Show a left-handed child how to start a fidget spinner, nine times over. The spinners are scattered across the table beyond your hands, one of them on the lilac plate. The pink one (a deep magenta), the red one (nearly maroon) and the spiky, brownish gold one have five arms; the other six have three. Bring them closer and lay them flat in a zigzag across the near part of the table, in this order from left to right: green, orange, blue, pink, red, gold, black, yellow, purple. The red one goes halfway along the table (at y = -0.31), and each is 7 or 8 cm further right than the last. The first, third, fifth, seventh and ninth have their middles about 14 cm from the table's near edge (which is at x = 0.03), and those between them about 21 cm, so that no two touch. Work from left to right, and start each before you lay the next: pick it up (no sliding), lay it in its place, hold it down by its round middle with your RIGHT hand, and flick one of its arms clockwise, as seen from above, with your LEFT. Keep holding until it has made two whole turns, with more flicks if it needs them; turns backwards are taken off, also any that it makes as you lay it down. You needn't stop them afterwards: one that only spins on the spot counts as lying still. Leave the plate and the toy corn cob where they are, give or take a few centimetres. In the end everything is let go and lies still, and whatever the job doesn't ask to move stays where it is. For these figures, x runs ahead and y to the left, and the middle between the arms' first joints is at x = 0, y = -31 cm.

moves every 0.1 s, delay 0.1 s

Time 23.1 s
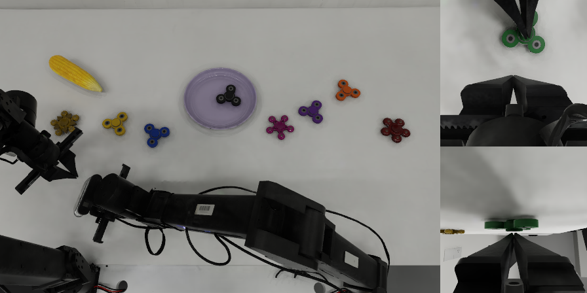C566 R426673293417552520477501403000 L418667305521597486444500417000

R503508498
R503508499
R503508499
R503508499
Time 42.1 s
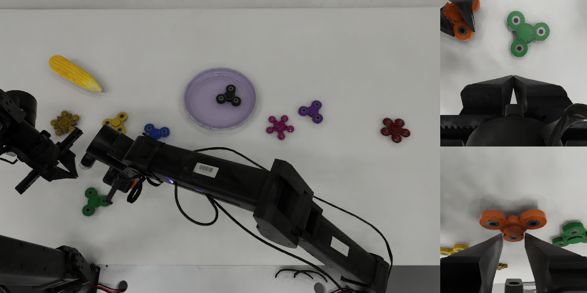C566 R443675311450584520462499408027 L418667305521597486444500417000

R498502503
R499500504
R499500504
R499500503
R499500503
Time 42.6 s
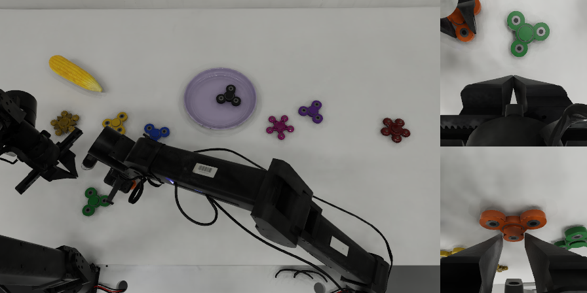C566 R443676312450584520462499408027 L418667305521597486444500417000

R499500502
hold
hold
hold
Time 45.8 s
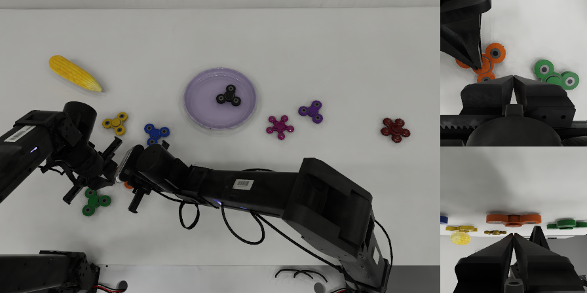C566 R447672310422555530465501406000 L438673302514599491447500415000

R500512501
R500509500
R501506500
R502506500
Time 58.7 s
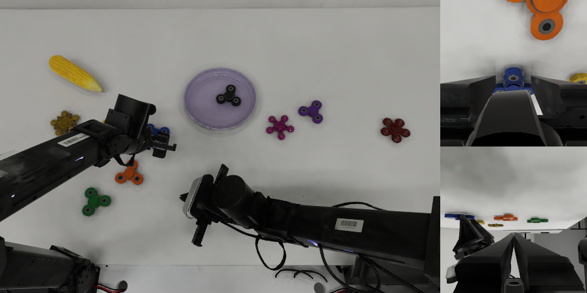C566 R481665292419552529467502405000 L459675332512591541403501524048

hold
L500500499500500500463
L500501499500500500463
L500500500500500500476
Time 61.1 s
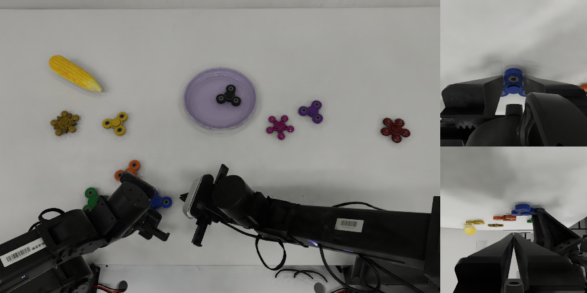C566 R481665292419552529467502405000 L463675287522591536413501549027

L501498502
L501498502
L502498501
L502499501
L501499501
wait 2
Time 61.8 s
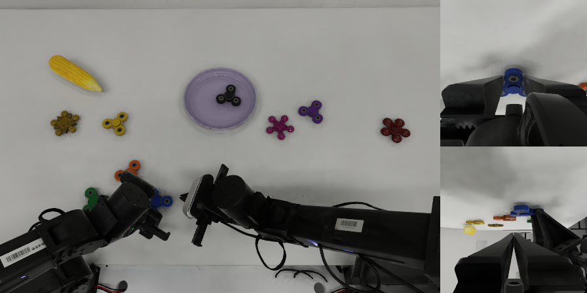C566 R481665292419552529467502405000 L463674288522590537413502549027

L500500500500500500516
L500500500500500500516
R490501500 L500491500500501500512
R479502501 L499481500
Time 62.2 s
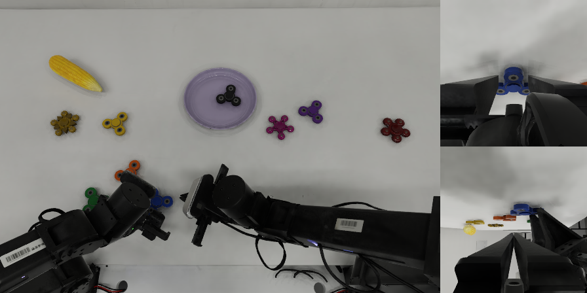C566 R481665292419552528468502405000 L463674288523590537413502549040

R476504501 L495478500500515501500
R479506503 L490482498499528501500
R489504502 L489491496499541501500
R496500502 L490497495500547501500
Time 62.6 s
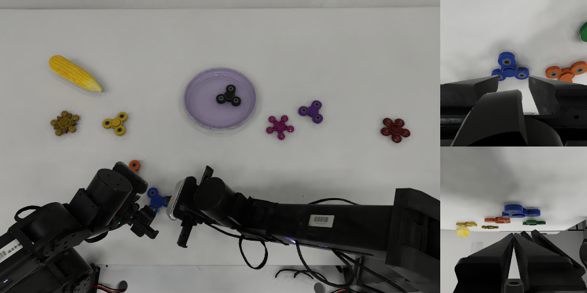C566 R473667292419552527469502405000 L460666290529590533423502564041

R499498502 L493500494500547500500
R499499502 L495500494500545499500
R500499502 L497499494500535498500
R500499502 L499499494500525497500
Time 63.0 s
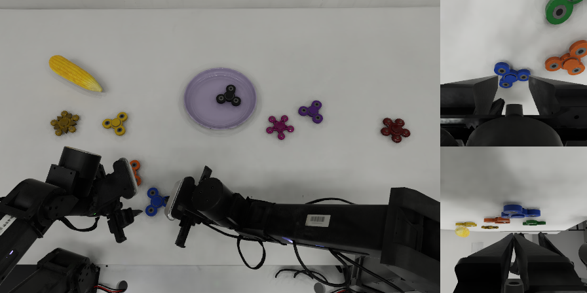C566 R472667292419552527469502405000 L456666290540590515463501593041

L502498495500514497500
L503498495499507497500
L504498495499503497500
L504498496498502498500
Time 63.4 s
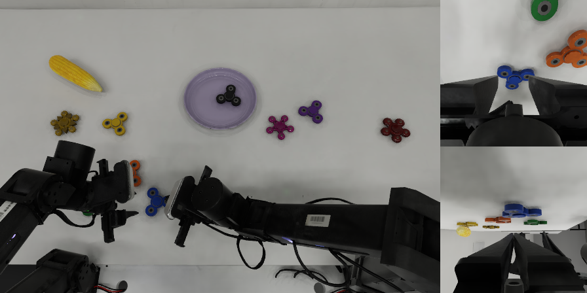C566 R472667292419552528468501405000 L456666290543590510478500597041

L504499496498502498500
L503499496498501498500
L502499496
L502499498
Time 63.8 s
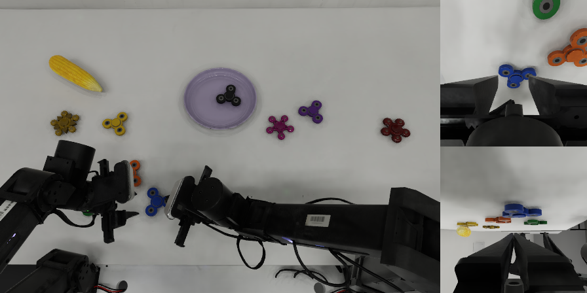C566 R472667292419552528468501405000 L456666289544589508478501598041

L501500499
hold
hold
hold
R491501501 L498500505500500500460
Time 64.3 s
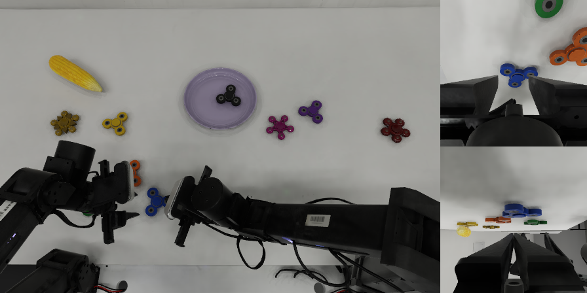C566 R472667292419552528468501405000 L457666289544589508479502598041

R483501501 L496499510500500499460
R482508500 L496503511500500499473
R486516500 L498507509501501500494
R493517500 L499511506
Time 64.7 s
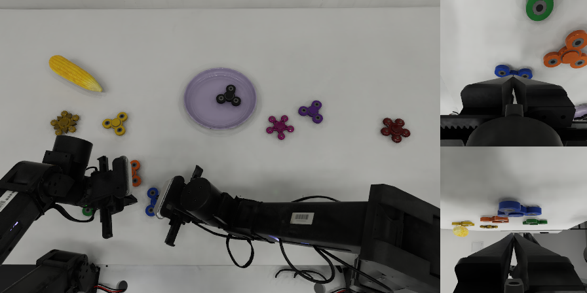C566 R467669293419552528468502405000 L455667291545589507479503598000

R497511500 L499513504
R498507500 L499514502
R500510500 L499513502
R501508499 L499508502
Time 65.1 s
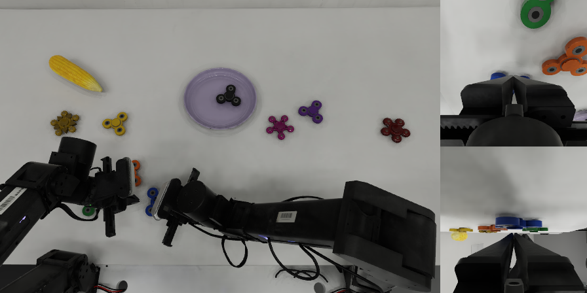C566 R465673293419551528468502405000 L455671292545589507480503598000

R502505499 L499504502
R503505499 L499502501
R503505499
R503505498
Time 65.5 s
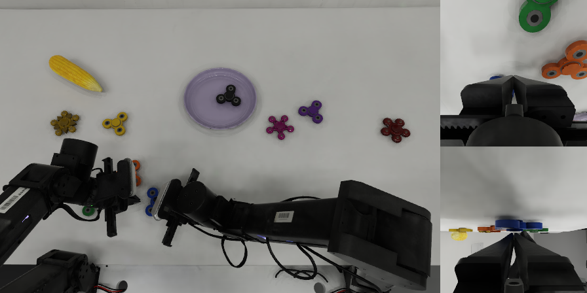C566 R464673293418550529468502405000 L455672293545589507480502598000

R503506498
R503505499
R502505499
R502505499
R502504499
R502504499
R502504499
R502503499
R502503499
R502503499
R502503499
R501503499
R501503500
R501502500
R501502499 L523499523
R501502499 L546499546
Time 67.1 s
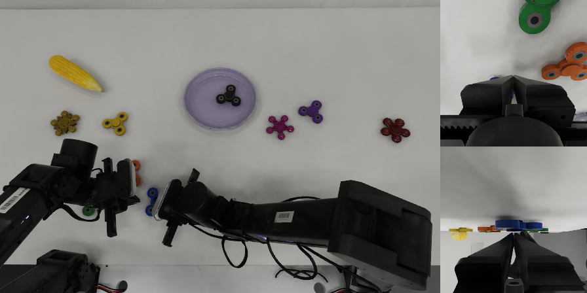C566 R465673293418550529468502405000 L456673293544589506480503598000

R501502500 L538485550
R501502500 L517473537501497499500
R501502500 L503480516
R501502499 L500494502
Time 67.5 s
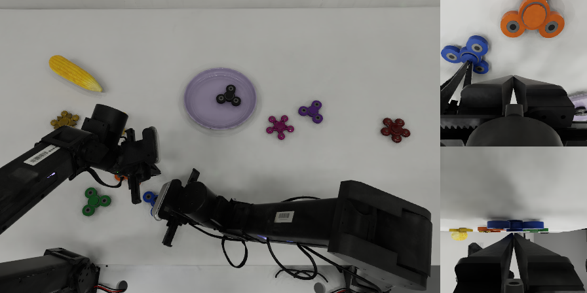C566 R465673293418550529468502405000 L467667309545589508480501598000

R501502500 L500500497
R501502500
R501502500
R501502500
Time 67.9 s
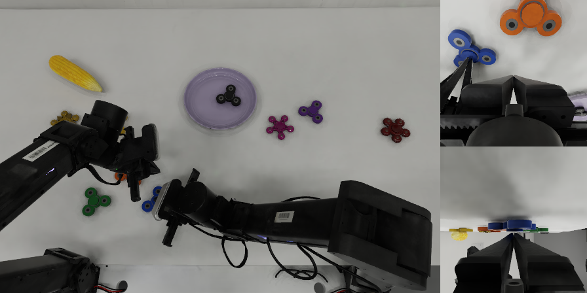C566 R465673293418550529468502405000 L467667309544589507480503598000

R501502500
R501502499
R501502499
R501502500
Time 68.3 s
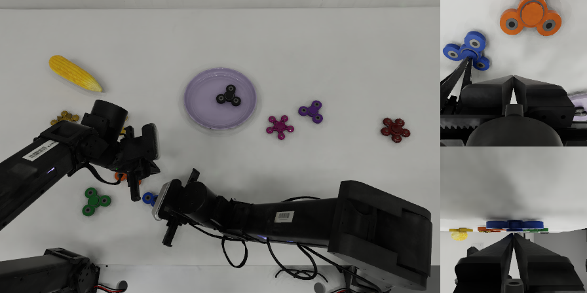C566 R465673293418550529468502405000 L467667309544589507480503598000

R501502500
R501502500
R501502500
R501502499
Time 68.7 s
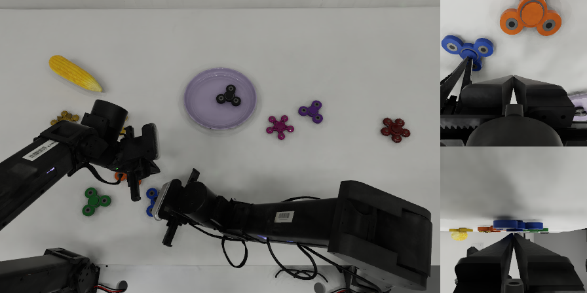C566 R465673293418550529468502405000 L467667309544589507480503598000

R501502499
R501502500
R501502500
R501502500
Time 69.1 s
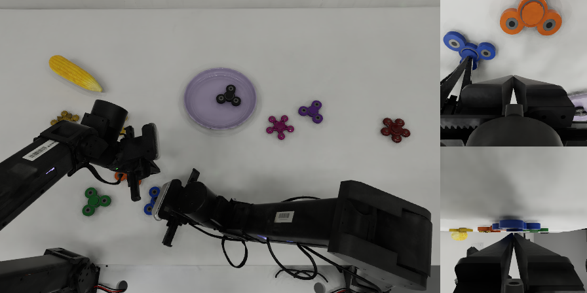C566 R465673293418550529468502405000 L467667309544589507480503598000

R501502500
R501502500
R501502499
R501502500
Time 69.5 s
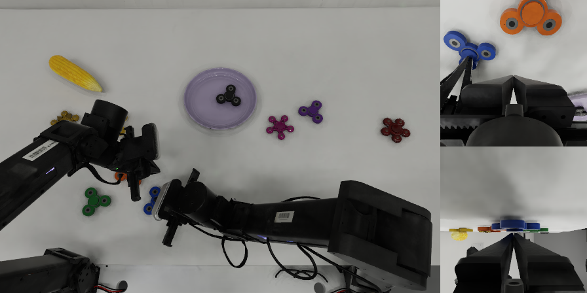C566 R465673293418550529468502405000 L467666309545589507480503598000

R501502500
R501502500
R501502500
R501502500
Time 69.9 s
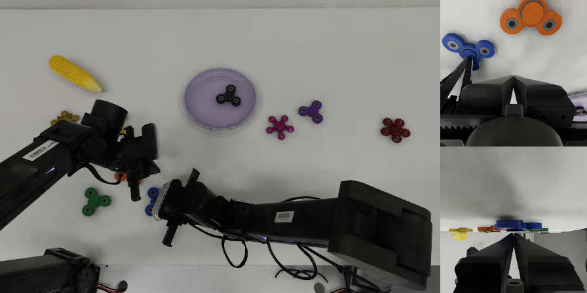C566 R465673293418550529468502405000 L467666309545589507480503598000

R501502499
R501502499
R501502500
R501502500
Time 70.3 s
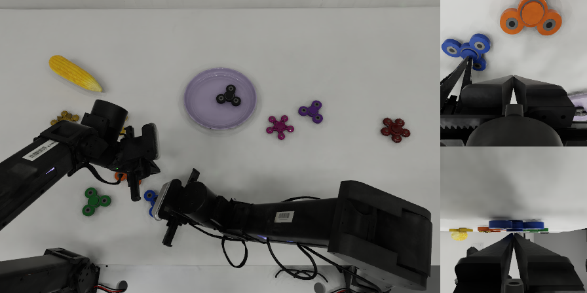C566 R465673293418550529468502405000 L467666309545589507480503598000

R501502500
R501502499
R501502499
R501502500
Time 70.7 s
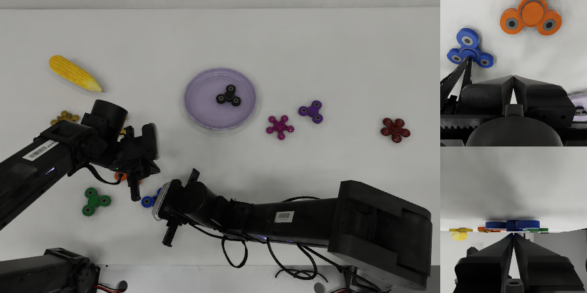C566 R465673293418550529468502405000 L467666309545589507480503598000

R501502500
R501502500
R501502500
R501502500
R501502499
R501502499
R501502500
R501502500
R501502500
R501502500
R501502500
R501502499
R501502499
R501502500
R501502500
R501502500
R501502500
R501502499
R501502499
R501502500
R501502500
R501502500
R501502500
R501502500
R501502499
R501502499
R501502500
R501502500
R501502500
R501502500
R501502500
R501502500
R501502499
R501502499
R501502500
R501502500
R501502500
R501502500
R501502499
R501502499
R501502500
R501502500
R501502500
R501502500
R501502500
R501502499
R501502499
R501502500
R501502500
R501502500
R501502499
R501502500
R501502500
R501502500
R501502500
R501502499
R501502499
R501502500
R501502500
R501502500
R501502500
R501502500
R501502500
R501502500
R501502499
R501502499
R501502500
R501502500
R501502500
R501502500
R501502499 L495496498501497499500
R501502499 L491491495501495499500
R495491502 L481492487500490498500
R490480504 L472496481499485498500
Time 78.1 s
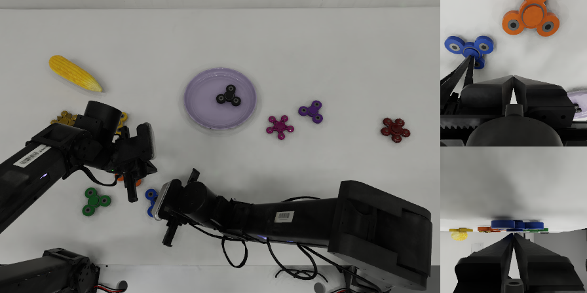C566 R465673293419551529468502405000 L465664308545589510475501597000

R502475511499506499500 L474500482499486498500
R514471517499512500500 L481500487500489498500
R531472529499521499500 L491501493500495499500
R544477539498528498500 L497500497
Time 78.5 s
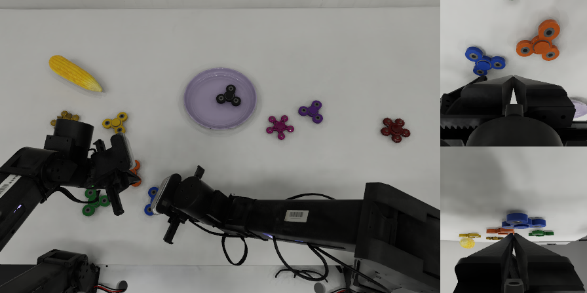C566 R472670297429561535457501410000 L456663302545587518460502592000

R552483544497532497500
R553485543496532497500
R553484543495532499500
R553484544495533500500
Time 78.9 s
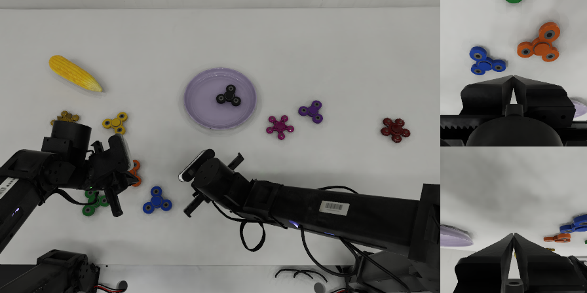C566 R493670309453572551429503430000 L456663302545588518460502592000

R552483545495533501500
R552483545495532501500
R548484542495530502500
R545485541496529503500
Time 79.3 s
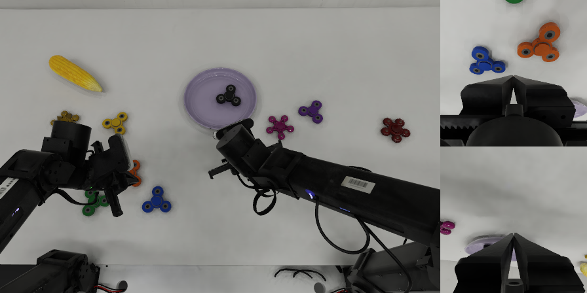C566 R519669325485582555405504468000 L456663302545588518460502591000

R532488532498522503500
R520490526501515504500
R504489518504507505500
R495487514506503505500
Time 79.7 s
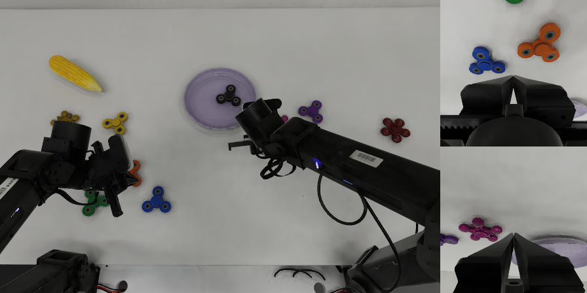C566 R531670331499586551401505489000 L456663302545588518460502591000

R491485513506501506500
R491485513507501505500
R490486513507501505500
R491486513507501505500
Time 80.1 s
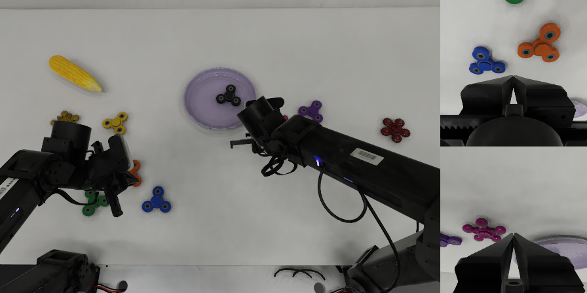C566 R531670331498586551401504489000 L456663302545588518460502591000

R493488510506501504500
R496493506503501503500
R498496504
R499498502
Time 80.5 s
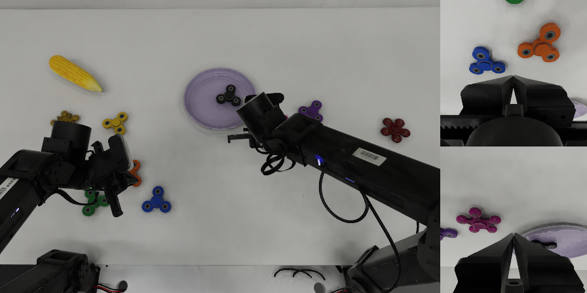C566 R529667334495584555400501490000 L456663302545588518460502591000

hold
hold
R505501506499500500540
R511502511498500500540
R516505514497499499540
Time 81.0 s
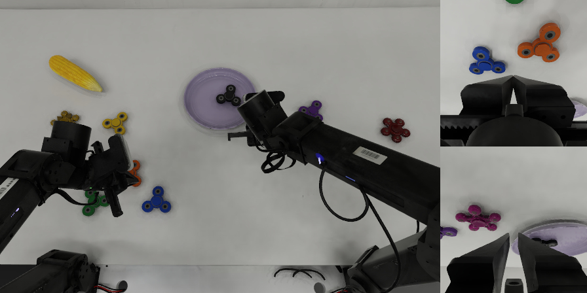C566 R530667335495583555400500491020 L456663302545588518460502591000

R516506515496498499540
R516506515495498500532
R516506515495498500517
R516509513495498500505
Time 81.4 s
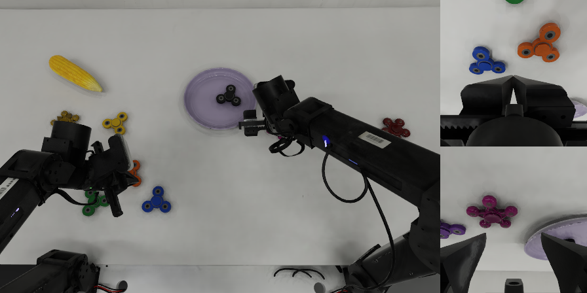C566 R536668342496586552400500492072 L456663302545588518460502591000

R516511512495498499500
R513514510496498499500
R509517508497498500500
R504517504
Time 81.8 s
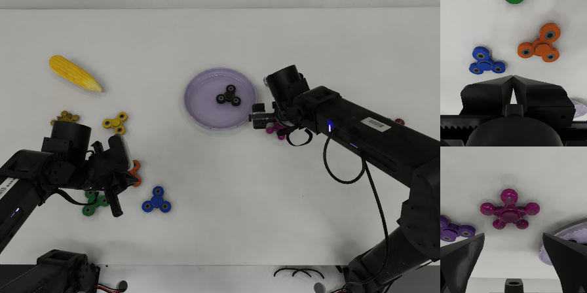C566 R542672347496588548400500492075 L456663302545588518460502591000

R501515501
R499509499
R499505499
R499503499
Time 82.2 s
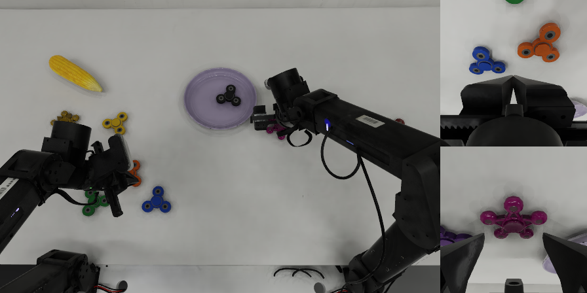C566 R543676348496588547400500491075 L456663302545588518460502591000

R500503498
R500503498
R500503498
R500502499
hold
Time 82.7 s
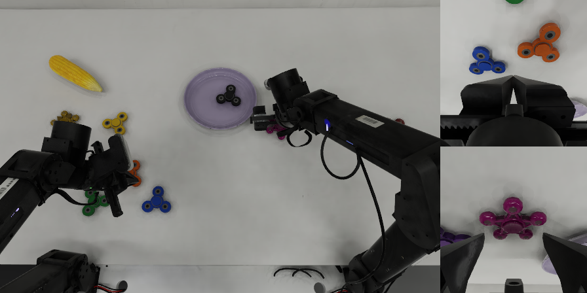C566 R542676348495588547400500490075 L456663302545588518460502591000

hold
hold
hold
R500500500500500500462
R500500500500500500462
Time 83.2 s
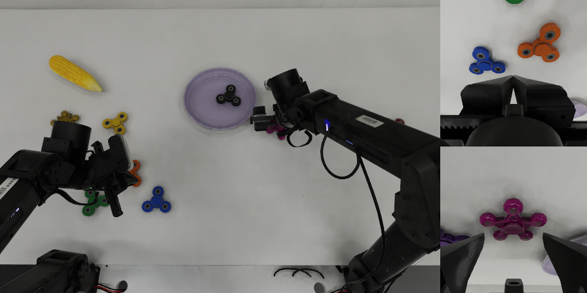C566 R542677347495588547400500490069 L456663302545588518460502591000

R500500500500500500475
R500500500500500500485
R500500499500500500485
R500500500500500500485
R500490500
R500479499
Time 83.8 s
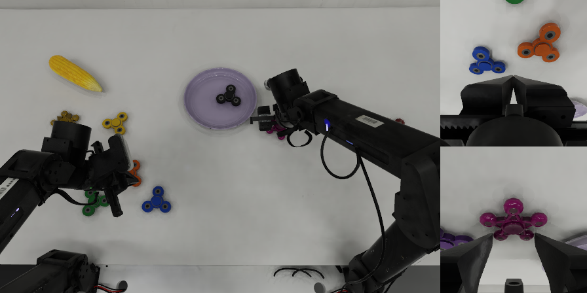C566 R542677347495588546400500490053 L456663302545588518460502591000

R485467491500493500490
R471461484500487500490
R453474473500478500490
R444488467499473499490
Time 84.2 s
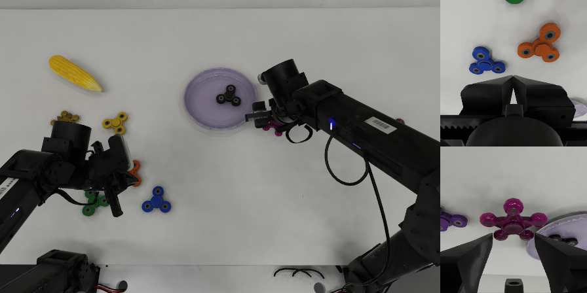C566 R536665344490588546402500480053 L456663302545588518460502591000

R439497464499470499490
R438498465500470500490
R439497467501470500490
R438497468501470501490
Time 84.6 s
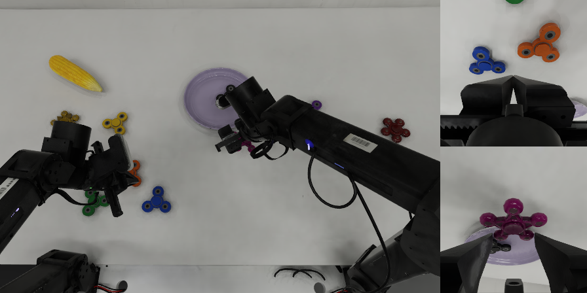C566 R513664330475589538417500445053 L456663302545588518460502591000

R437497467501470501490
R437498466500470501490
R444509469500473501490
R452520473500476500490
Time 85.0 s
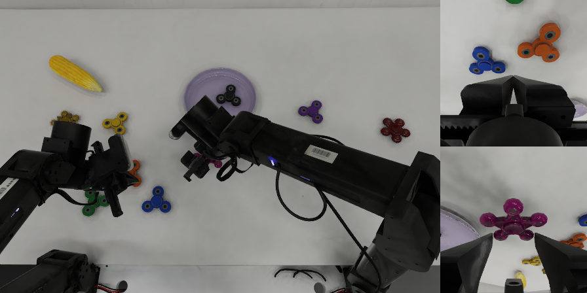C566 R490665317462589526443500418053 L456663302545588518460502591000

R471525485500486500490
R486522495501494501490
R495515501
R497512501
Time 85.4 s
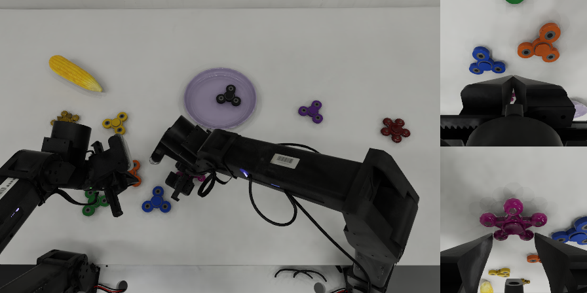C566 R481674311459589519458500409053 L456663302545588518460502591000

R497505501
R497501501
R497499501
R498499501
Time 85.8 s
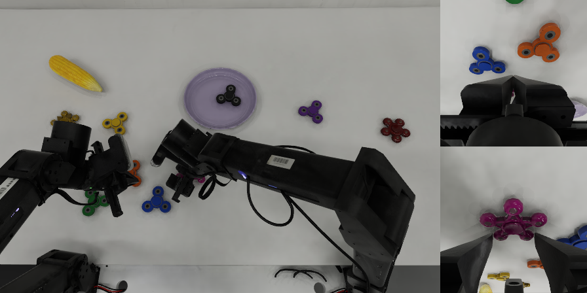C566 R481677312458589519458500409053 L456663302545588518460502591000

hold
hold
R499500500500500501516
R499500500500500501516
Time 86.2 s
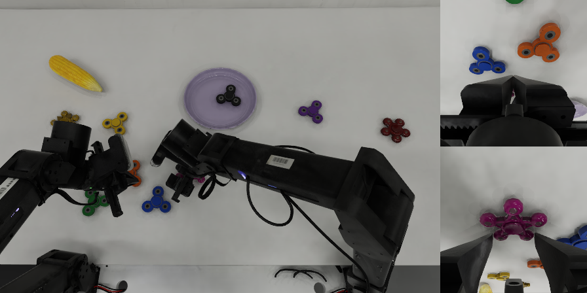C566 R481676312458589519458500409054 L456663302545588518460502591000

R500490500500500501512 L510501499
R501482499 L519501499
R506477496505494512500 L531501501
R510477494510489523500 L539501503
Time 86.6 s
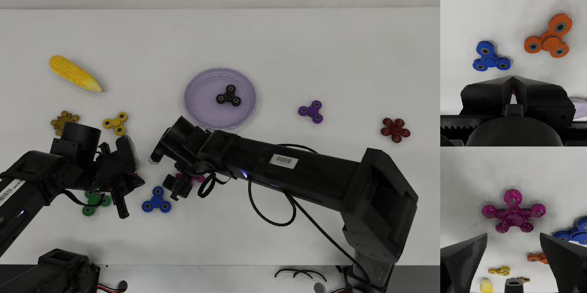C566 R481673312455587520459500409067 L461664301546587516461503592000

R509484495512487530500 L532504504501497500500
R505488498513487533500 L521506506501496500500
R502491498510489526500 L509504506502497500500
R499490499508491520500 L503502504
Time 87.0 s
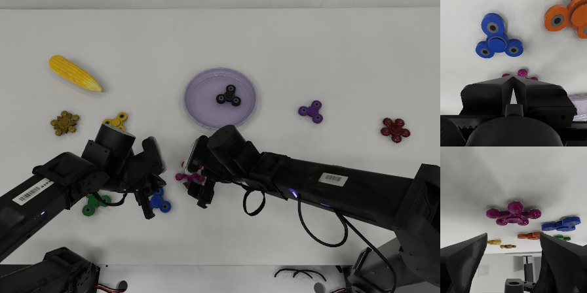C566 R486670310427565521472499404067 L472666301545588516460504592000

R497490500505495512500 L500500504
R497494499502497506500 L499499504
R499496500 L499499503
L500499503
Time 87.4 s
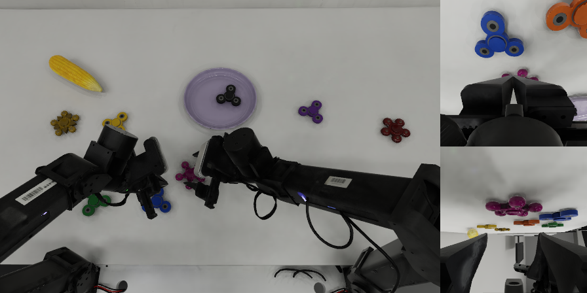C566 R484667310418553519477500403067 L472666301545588517460504591000

L500499502
hold
hold
hold
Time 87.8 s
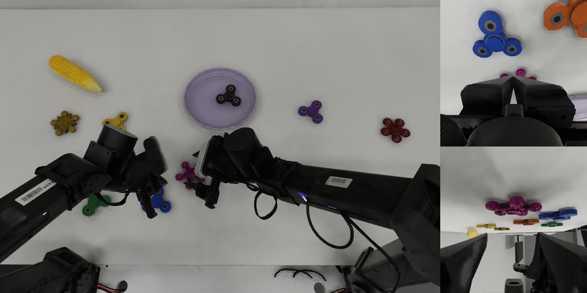C566 R485667310417553519478500403067 L472666302545588518459502591000

hold
hold
R499504500500500500460 L509501498
R499508501500500500460 L518502495
R499511501500500499460 L518512495
